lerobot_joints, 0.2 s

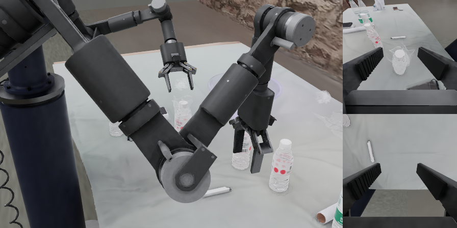R joints -57 63 88 -103 34 136 12, 451 -421 261, -3 0 -100, -1 -100 0, 74. L joints -115 -85 114 -86 -67 87 67, 491 93 214, -11 -81 -57, -99 15 -1, 74. Camera 41 -1032 784, 30 82 -48, 94 -35 0
{"right_j1.pos": -56.6, "right_j2.pos": 62.8, "right_j3.pos": 88.0, "right_j4.pos": -103.4, "right_j5.pos": 34.4, "right_j6.pos": 135.9, "right_j7.pos": 11.9, "right_grip.pos": 99, "left_j1.pos": -115.3, "left_j2.pos": -84.8, "left_j3.pos": 114.0, "left_j4.pos": -85.9, "left_j5.pos": -66.8, "left_j6.pos": 86.8, "left_j7.pos": 67.5, "left_grip.pos": 98}

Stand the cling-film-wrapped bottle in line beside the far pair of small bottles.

{"right_j1.pos": -56.6, "right_j2.pos": 62.8, "right_j3.pos": 88.0, "right_j4.pos": -103.4, "right_j5.pos": 34.4, "right_j6.pos": 135.9, "right_j7.pos": 11.9, "right_grip.pos": 99, "left_j1.pos": -114.8, "left_j2.pos": -85.4, "left_j3.pos": 114.5, "left_j4.pos": -85.1, "left_j5.pos": -66.0, "left_j6.pos": 85.9, "left_j7.pos": 68.2, "left_grip.pos": 98}
